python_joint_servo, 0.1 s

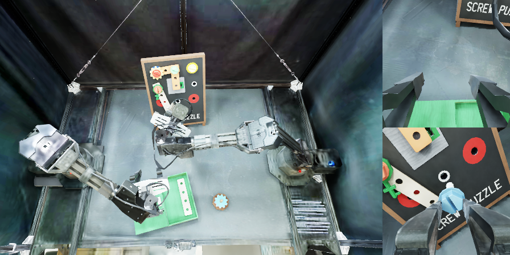R joints 2 39 -32 -60 97 126, 163 37 190, 87 -15 -47, -33 -88 -34, 23. L joints -32 18 5 33 100 40, -62 137 151, 72 11 -69, 20 -98 5, 55. Camera -286 -20 962, 44 -1 -90, -1 -100 0
right.servo_j([0.035, 0.688, -0.562, -1.055, 1.702, 2.196])
right.gripper.move(0.023)
left.servo_j([-0.564, 0.312, 0.094, 0.579, 1.742, 0.697])
left.gripper.move(0.055)

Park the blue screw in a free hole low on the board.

right.servo_j([0.003, 0.718, -0.605, -1.060, 1.699, 2.180])
right.gripper.move(0.000)
left.servo_j([-0.578, 0.277, 0.187, 0.654, 1.798, 0.672])
